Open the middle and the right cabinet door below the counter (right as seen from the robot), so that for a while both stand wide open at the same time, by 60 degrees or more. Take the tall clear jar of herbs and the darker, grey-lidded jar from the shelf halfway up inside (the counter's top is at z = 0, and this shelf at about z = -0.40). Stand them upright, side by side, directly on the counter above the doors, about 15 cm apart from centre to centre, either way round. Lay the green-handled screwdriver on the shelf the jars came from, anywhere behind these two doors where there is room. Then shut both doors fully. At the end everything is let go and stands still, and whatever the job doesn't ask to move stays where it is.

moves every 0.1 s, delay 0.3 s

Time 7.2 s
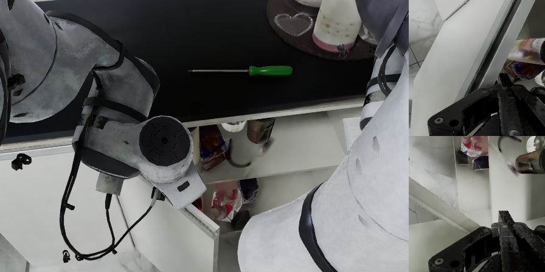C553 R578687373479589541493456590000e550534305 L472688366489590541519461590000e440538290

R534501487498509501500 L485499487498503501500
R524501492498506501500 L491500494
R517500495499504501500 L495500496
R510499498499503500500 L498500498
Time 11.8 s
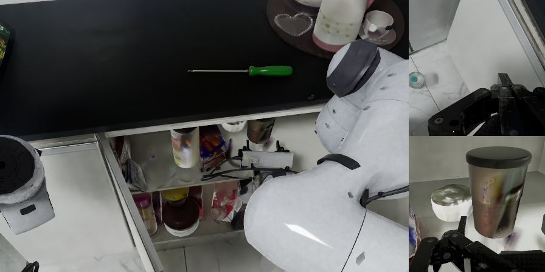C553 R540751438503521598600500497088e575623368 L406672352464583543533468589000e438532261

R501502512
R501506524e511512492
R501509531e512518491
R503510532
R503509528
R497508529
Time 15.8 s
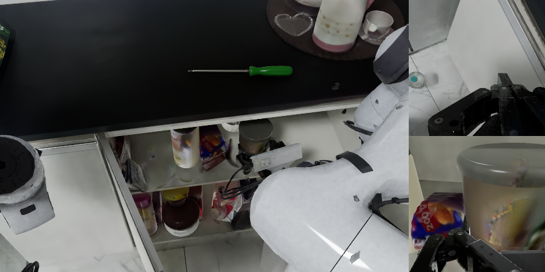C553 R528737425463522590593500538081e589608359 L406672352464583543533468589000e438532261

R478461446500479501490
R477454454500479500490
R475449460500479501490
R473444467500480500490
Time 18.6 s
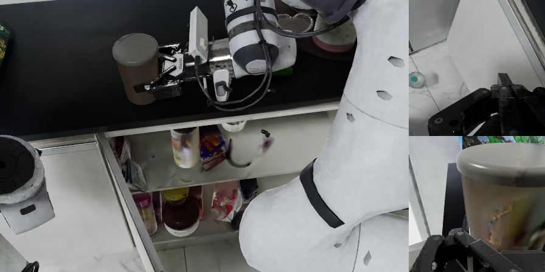C553 R456657413402521500501500600081e543548344 L406672352464583543533468589000e438532261

R501503499500500500508
R501503499500500500508
R501502499
hold
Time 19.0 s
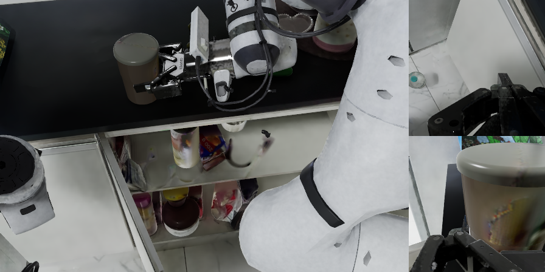C553 R456657413402521501501500600084e543549344 L406672352464583543533468589000e438532261

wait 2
R509497499
R517494499
R535489499
R545486498
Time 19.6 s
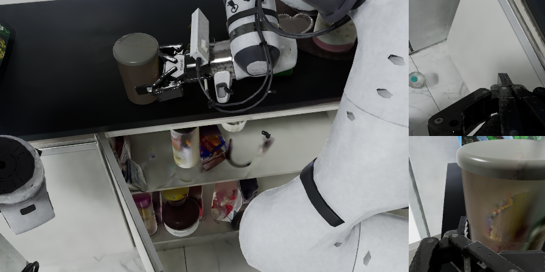C553 R456658413402521501501500600088e544549344 L406672352464583543533468589000e438532261

R551490504504499492500
R550497511509499484500
R546501519514498475500
R547504522516498471500
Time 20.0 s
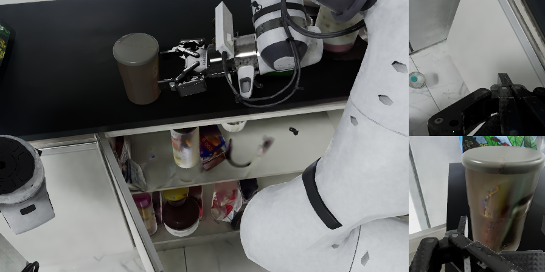C553 R472654414403522501501498600088e546546339 L406672352464583543533468589000e438532261

R552504524515499469500
R553503522513499469500
R554504519506502467490
R553505517500505467490
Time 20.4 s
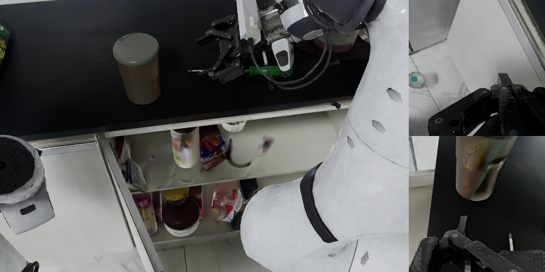C553 R493654423417555507494478597088e544540329 L406672352464583543533468589000e438532261

R548506510494509468483
R544507504491512470491
R541507497490512471484
R539506494491512472491
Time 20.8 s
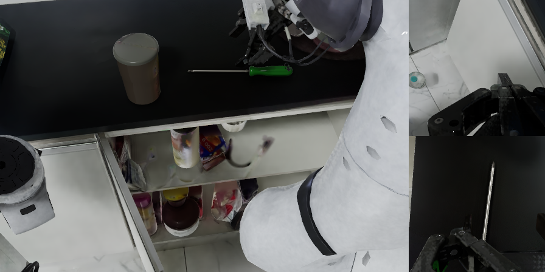C553 R515656431451586515487476596076e540537322 L406672352464583543533468589000e438532261

R530504494493510478487
R521503495495507485493
R508501498498503493500
R504501501
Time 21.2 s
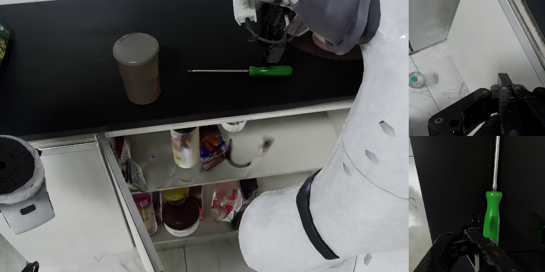C553 R532659429490599508497492600061e540537321 L406672352464583543533468589000e438532261

hold
hold
hold
R499505501
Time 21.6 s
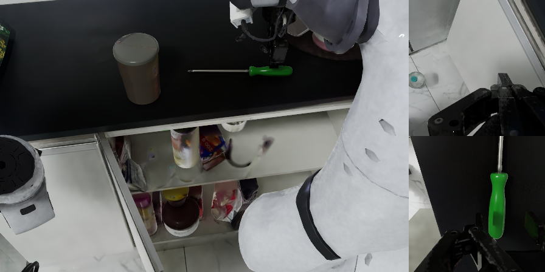C553 R536659428501600505500495600055e540537322 L406672352464583543533468589000e438532261

R500511500
R501523500500501500495
R503529501500502500495
R502525501500501500495
R501516501
R500505500
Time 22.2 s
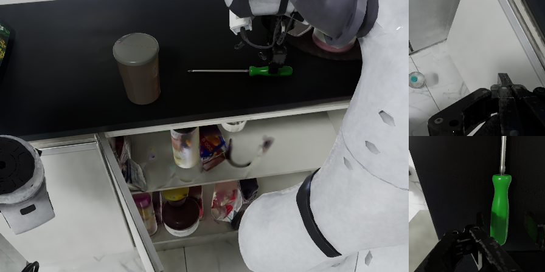C553 R536665428500600505501495600052e540538324 L406672352464583543533468589000e438532261

hold
hold
hold
hold
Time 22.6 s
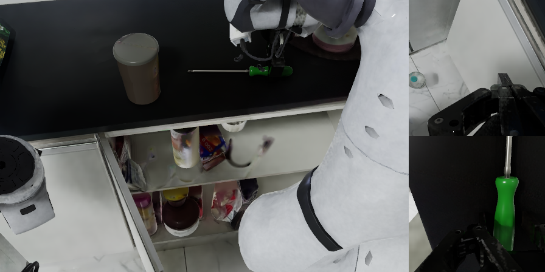C553 R536671428500600505502495600048e541540328 L406672352464583543533468589000e438532261

hold
R500500500500500500460
R500500500500500500460
R500500500500500500460
R500500500500500500465
R500500500500500500475
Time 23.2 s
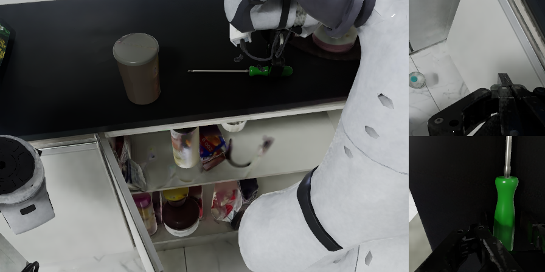C553 R536671429500600505502495600040e541540328 L406672352464583543533468589000e438532261

R500500500500500500475
R500492499500500500475
R501485497
R504472488498500503490
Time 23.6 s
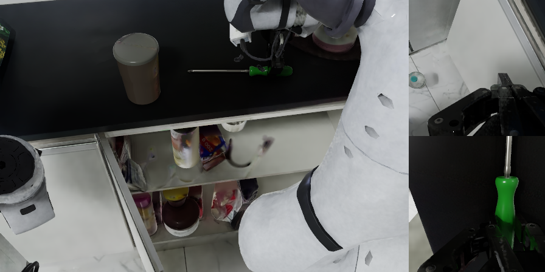C553 R536671429500600505502495600025e541539328 L406672352464583543533468589000e438532261

R508466480496500506490
R521476463493500517490
R529490451491500526490
R535499448494499533490
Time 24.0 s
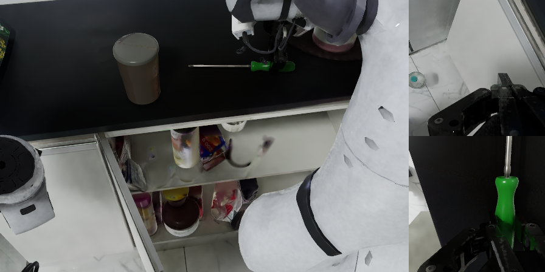C553 R537664426498600503502497600025e541538323 L406672352464583543533468589000e438532261

R532497453498498533490
R520506460507499530490
R517518464514501526490
R506534475521504517490
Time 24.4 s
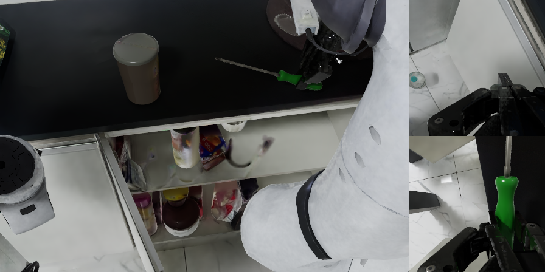C553 R550660407463593493501508600025e544535315 L406672352464583543533468589000e438532261

R500537485524506511490
R494539495524507504490
R494540496523508501490
R495542502521509497490
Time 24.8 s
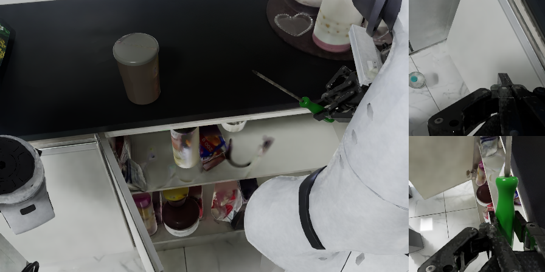C553 R557669393435575513504487599025e551536316 L406672352464583543533468589000e438532261

R492543504519508495490
R490545511516507492490
R491547516515507491490
R491552523513507489490
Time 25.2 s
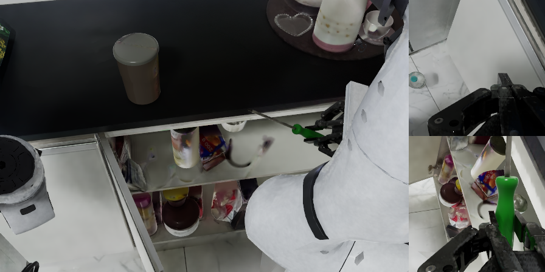C553 R554687391438567542515458589025e556540323 L406672352464583543533468589000e438532261

R491556529512506487490
R490559534510504486490e506549556
R490558535510504486490e498552553
R492556536510503487490
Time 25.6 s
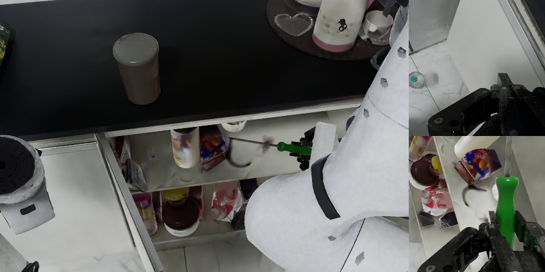C553 R550707397452564560515439578025e563551340 L406672352464583543533468589000e438532261

R494556534510503487490
R496556534510502486490
R494557534510502486490
R492555533510502487490
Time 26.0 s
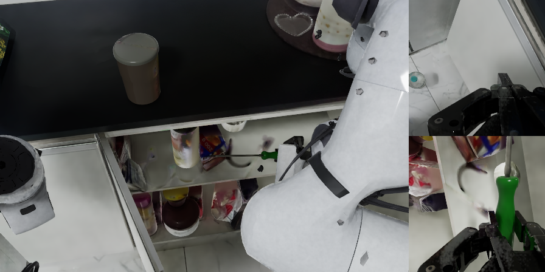C553 R546731409467564570505427569025e564573360 L406672352464583543533468589000e438532261

R494552532510502487490
R498538524506501493490
R499526518
R503512512e517515497
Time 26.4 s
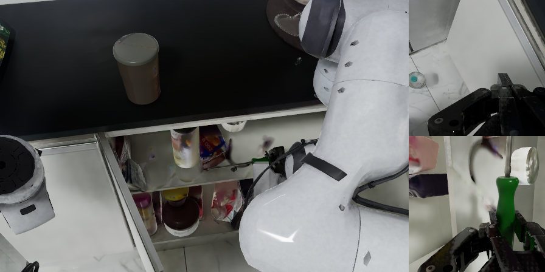C553 R543755421480559578491419558025e560597372 L406672352464583543533468589000e438532261

R502509506e521511495
R501506502
R502503503
R499500505
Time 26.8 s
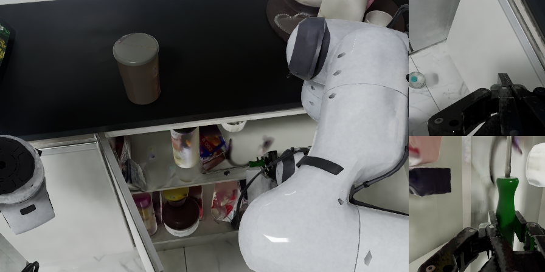C553 R542766427482557580488418556025e558610374 L406672352464583543533468589000e438532261

R499500504e506502498
R500499504500501500518e512501496
R501497504500501500518
R500496505501500499518
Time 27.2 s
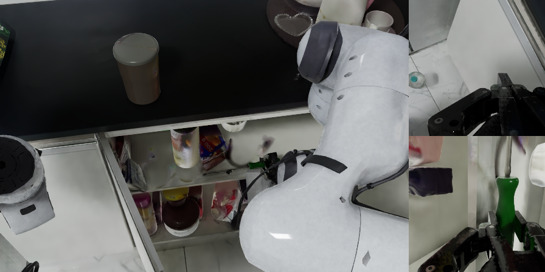C553 R542767427482557580488418555025e563612373 L406672352464583543533468589000e438532261

R500497503500500499509
Re509501497
Re510502496
hold
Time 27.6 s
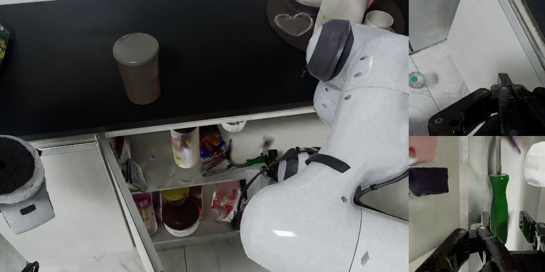C553 R542765428482556581488417555042e566611372 L406672352464583543533468589000e438532261

hold
hold
hold
hold
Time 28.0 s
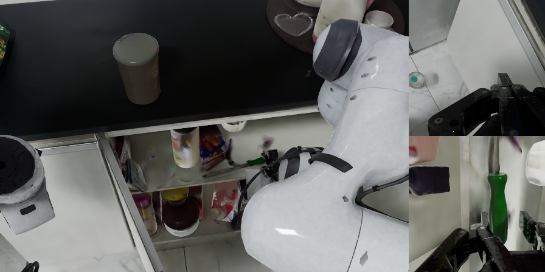C553 R542765428483557580488418556042e568611371 L406672352464583543533468589000e438532261

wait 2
R501496498
R502492494
R496484488500503505511
R489477487500505509511e522484489
R473478489498508519536e528491487
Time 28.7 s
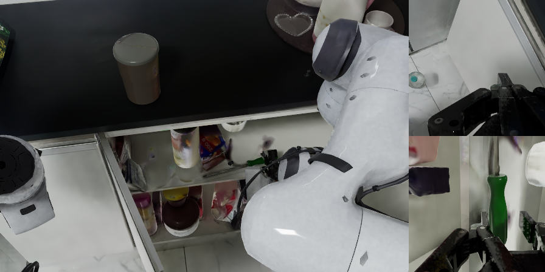C553 R542765427483557580488418556042e569611371 L406672352464583543533468589000e438532261

R464481494498512526528
R459484496498511529534
R457484496498510529524
R461481496499509530515
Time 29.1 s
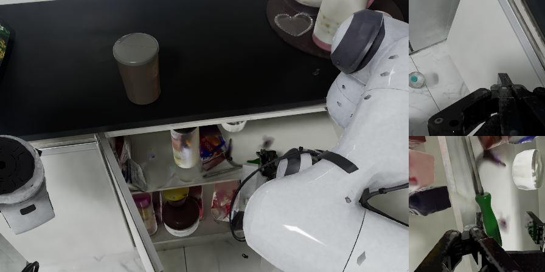C553 R534758423479555581511419558059e575607368 L406672352464583543533468589000e438532261

R464479496500509530506
R463479494501509530500
R463479494501509530500
R463477495502509530500
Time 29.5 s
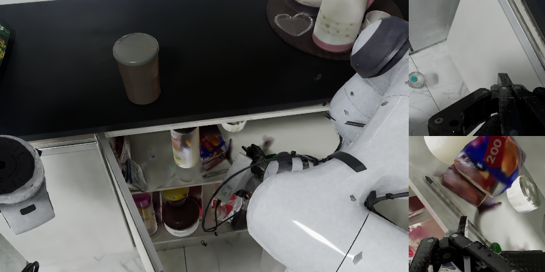C553 R517752421469547582552436556088e582612364 L406672352464583543533468589000e438532261

R464477496502508530500
R465478496503509530500e500528496
R466480496503510529500e492529501
R473485497503508521500
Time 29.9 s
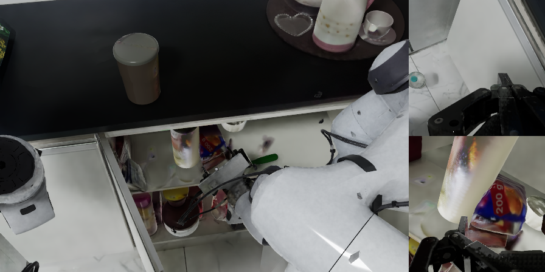C553 R500744418462532587581467547088e588622360 L406672352464583543533468589000e438532261

R481490499502506513500
R497494503501503506500e494502504
R502496503e496494505
R502497502
